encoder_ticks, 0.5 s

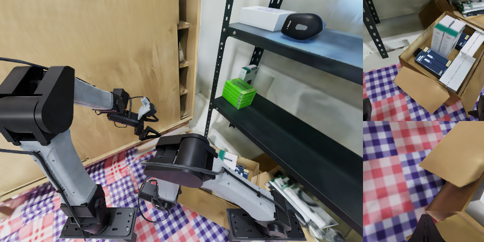R joints 75 145 55 14 39 50, 193 61 218, 66 3 -75, 26 -94 20, 0. L joints 0 103 57 -27 54 67, 339 112 460, 15 -81 -56, -97 -22 6, 98. Camera -99 -5 931, 71 1 -70, 1 -100 -1
2901,3698,2679,2212,2497,2614,0,2046,3226,2692,1735,2663,2813,98

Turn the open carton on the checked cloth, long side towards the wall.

2955,3872,2769,2274,2577,2663,0,2071,3165,2691,1679,2678,2843,98
